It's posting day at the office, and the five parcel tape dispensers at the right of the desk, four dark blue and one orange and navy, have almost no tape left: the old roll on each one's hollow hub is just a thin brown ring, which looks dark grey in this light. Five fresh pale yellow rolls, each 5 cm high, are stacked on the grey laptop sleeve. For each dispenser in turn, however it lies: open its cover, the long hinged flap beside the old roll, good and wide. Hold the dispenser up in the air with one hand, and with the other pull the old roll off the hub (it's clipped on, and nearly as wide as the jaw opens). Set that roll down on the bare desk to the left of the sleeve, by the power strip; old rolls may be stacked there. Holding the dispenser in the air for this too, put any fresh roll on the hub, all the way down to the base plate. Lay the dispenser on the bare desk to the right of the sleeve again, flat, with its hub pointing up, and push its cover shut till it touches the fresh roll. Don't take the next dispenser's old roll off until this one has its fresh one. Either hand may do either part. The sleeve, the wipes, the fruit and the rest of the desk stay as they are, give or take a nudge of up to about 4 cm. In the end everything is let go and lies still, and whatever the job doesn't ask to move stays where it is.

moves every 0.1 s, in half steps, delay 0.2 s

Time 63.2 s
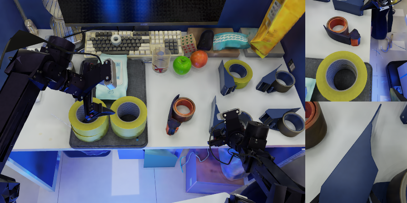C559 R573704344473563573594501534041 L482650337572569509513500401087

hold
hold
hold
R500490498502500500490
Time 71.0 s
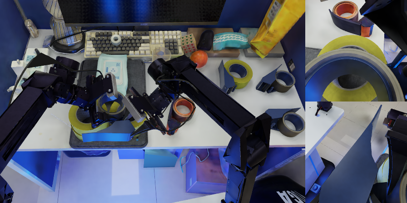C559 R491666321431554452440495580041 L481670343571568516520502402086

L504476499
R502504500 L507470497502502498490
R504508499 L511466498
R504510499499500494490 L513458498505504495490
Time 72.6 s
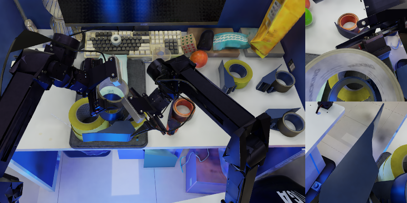C559 R491666321432555451440495580041 L483651342567572517519506402086

L499490506
L501490504
L502494502
hold
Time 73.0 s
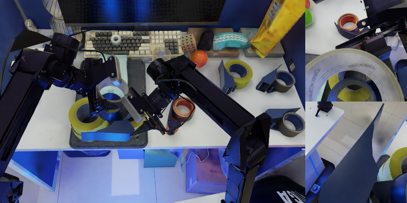C559 R491665321431554451440495580041 L483650343568571517519506402086

hold
hold
hold
L478500510500492498490
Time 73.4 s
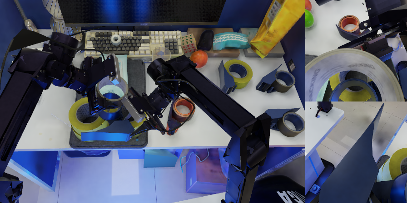C559 R491665321431553451440495580041 L483650343569571518519506402086

L457500520500484498490
R515486497500508498490 L436500532503476496490
R530472492499516496490 L432498535503472496490
R546458493497522495490 L433504538503472496490
R554460495497524493490 L433510538503470496490
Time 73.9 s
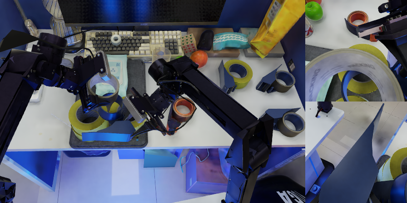C559 R493662320429553454443494582041 L473651348567569526531505405086

R564478495497522493490 L433518538502470498490
R571492492497522493490 L430524541502470498490
R573522490496518491490 L434524542504470499490
R569536490497514493490 L437526540504470499490
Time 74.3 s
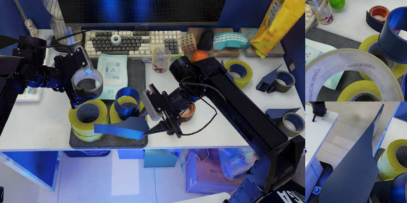C559 R505656319424554465456496590041 L461655354564567537547504412086

R563550490499508494490 L439530541504470499490
R557554491501506494490 L439532541504470499490
R542546492 L441536539504468499490
R530536494 L441536539504468499490
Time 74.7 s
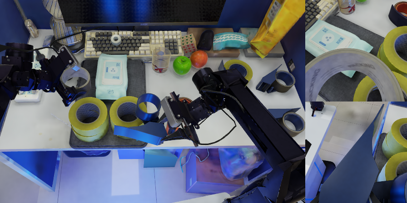C559 R517663316422554470464500593041 L450663361558566548561503421086

R521528498 L443538538506468499490
R517524497501500496490 L445540538506470499490
R517524497 L446546536504468499490
R517522497 L447548538504468499490
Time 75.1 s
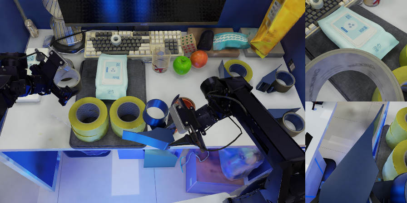C559 R521668316421554471465500594041 L441672366550564558574502433086

R517522497 L450558535502468498490
R515522497 L451558533502468498490
R515524497501500494490 L451558531504468499490
R517524497501500494490 L453558531504468499490
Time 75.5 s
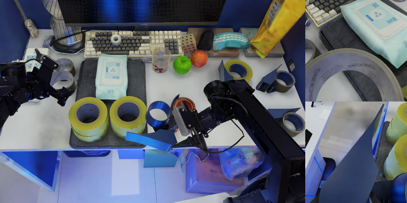C559 R523670315421554471466499594041 L433683371541563566585501447086

R517524497501500494490 L455560530504468499490
R517524497 L456560528504468499490
R517522495501498494490 L456562524504466499490
R517522495 L457562522504466499490
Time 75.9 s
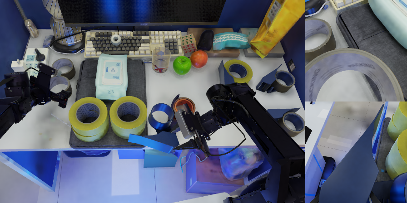C559 R525673315421555473467499594041 L426696375530562572593499462086

R513518496 L468558518504474501490
R509514498 L476554516504482501490
R507510497 L484538511504488501490
R507510497 L488526508504492503490
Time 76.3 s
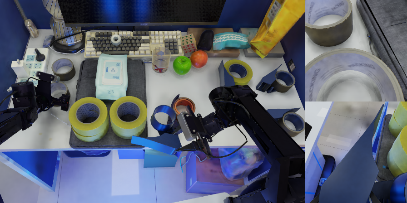C559 R527675315421555473467498594041 L422708378520562576597498475086

R505510497497498495490 L488508508504494503490
R505510497497498495490 L489506504502494502490
R505508497 L490504500500496502514
R502504498 L492504500
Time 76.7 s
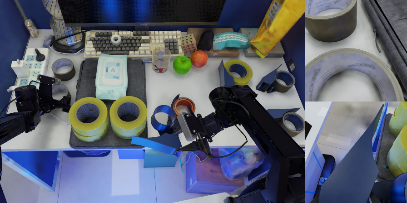C559 R527675315422556473466499594041 L421711379520560578597498477086

L492504500
L494504501
L494504501
L494502501
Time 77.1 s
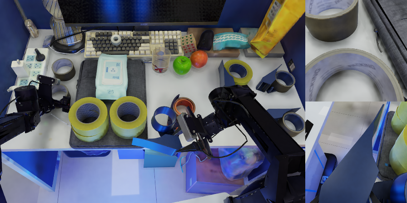C559 R527676314422556472466500594041 L421711378519560578597498477087

L494482489
L493464476
L492440470
L493426472
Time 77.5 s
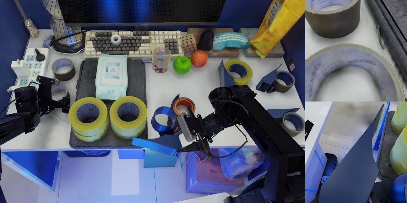C559 R527676314422556472466500594041 L420710376518561577598499478087

L506428471498504502500
L517432469496506501500
L527436469493510503500
L536436473493512503500
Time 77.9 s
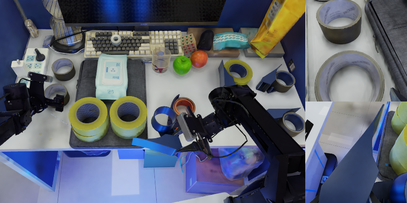C559 R527676314422556472466500594041 L419696371517562577598499479087

L543440470493514503460
L548444467491514502460
L554452466491516504472
L560458465491518504491
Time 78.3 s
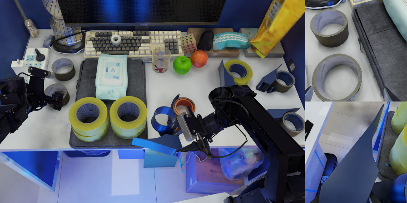C559 R527676314422556472466500594041 L426686366521565573596500472055

L562470464491518506500
L564476464491520506500
L566482466493520505500
L568486469493520505500
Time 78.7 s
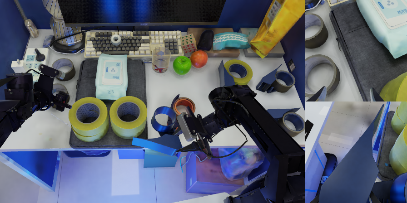C559 R527676314422556472466500594041 L437680360527570566592500461046

L569490471493520505500
L571490472493520505500
L571492473495520505500
L570492475495520505500
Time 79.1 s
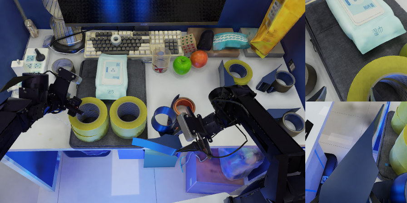C559 R527676314422556472466500594041 L450679354533574558587500450046

L572492478495520505500
L571494480495520503500
L571492482493520503500
L566488487493518503500
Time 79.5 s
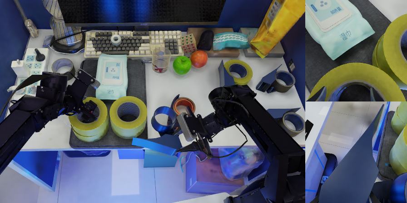C559 R527676314422556472466500594041 L464677350539576552580501440046

L545490491495512503500
L534490493496510501500
L530486494498510502500
L532484494498512502500
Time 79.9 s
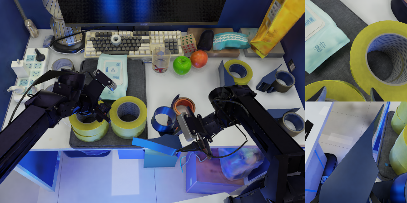C559 R527676314422556472466500594041 L474675349542578546574499433046

L530486494498510502500
L522492494498508502500
L518492493498506500500
L515490495498506500500
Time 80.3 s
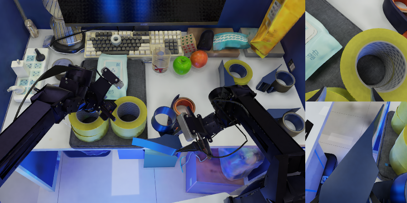C559 R527676314422556472466500594041 L479673349543579543571500430046

L517490495498506500500
L519490496498506500500
L518490493498506500500
L513494495498506500500
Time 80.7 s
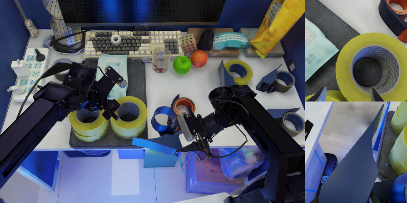C559 R527676314422556472466500594041 L481671349544579542570500428046

L507496495
L505498495
L505498495
L505498495
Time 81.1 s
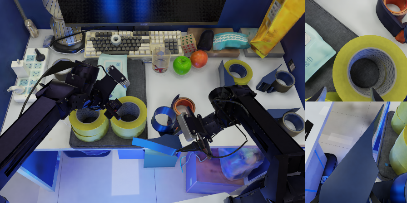C559 R527676314422556472466500594041 L482671348544580541569500427046

L505498495
L505498497
L502498498
hold
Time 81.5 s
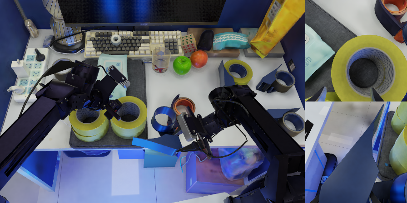C559 R527676314422556472466500594041 L482671348545580541568499427046

hold
hold
L501510506500492500500
L501522515500482500500
L499536526500470500500
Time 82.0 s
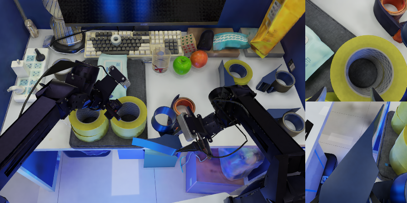C559 R527676314422556472466500594041 L483671348545579541568499427046

L497544536500464500500
L495542536502466500500
L496538530502472500500
L496522520502482500500
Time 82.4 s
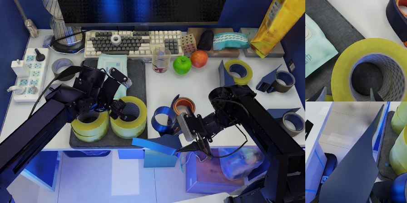C559 R527676314422556472466500594041 L483678352537580547580499439046

L497520514502490500500
L498520510502494500500
L498524510
L498518508
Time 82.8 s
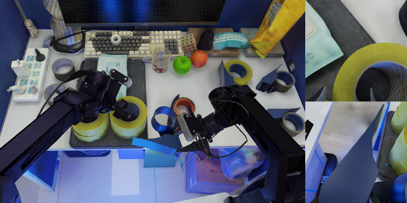C559 R527676314422556472466500594041 L483683355534580550583499445046

L498514508
L498514508
L498516508
L499518506
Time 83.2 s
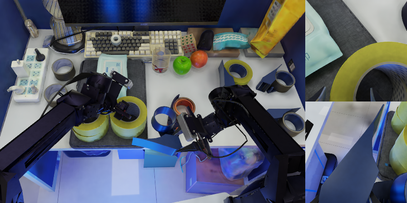C559 R527676314422556472466500594041 L484686355534580550583498445046

L497514505
L497508505502496500460
L497502505502496500460
L497502504502496500468
